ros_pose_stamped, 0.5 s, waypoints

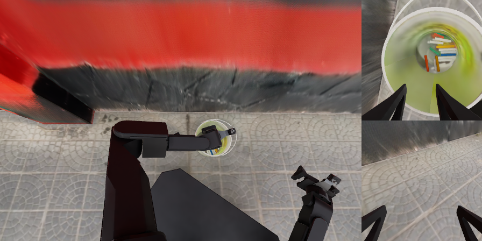R 614 -281 256, 84 -10 -53, -2 -99 15, 99. L 517 197 234, 32 0 -95, -62 -76 -20, 43. Base. Camera 300 254 950, 27 15 -95, 55 -84 2
right_pose: {position: {x: 0.6141, y: -0.2810, z: 0.2564}, orientation: {x: 0.875, y: 0.026, z: 0.479, w: 0.072}}
right_gripper: {position: 0.0993}
left_pose: {position: {x: 0.5173, y: 0.1969, z: 0.2340}, orientation: {x: -0.926, y: 0.341, z: -0.153, w: 0.054}}
left_gripper: {position: 0.0429}
base: {forward: 0.0000, left: 0.0000, turn_left: 0.000}

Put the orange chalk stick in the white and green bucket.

right_pose: {position: {x: 0.6141, y: -0.2810, z: 0.2563}, orientation: {x: 0.875, y: 0.026, z: 0.478, w: 0.072}}
left_pose: {position: {x: 0.4361, y: 0.2982, z: 0.2505}, orientation: {x: -0.925, y: 0.338, z: -0.135, w: 0.103}}
left_gripper: {position: 0.0434}
base: {forward: 0.0000, left: 0.0000, turn_left: 0.001}
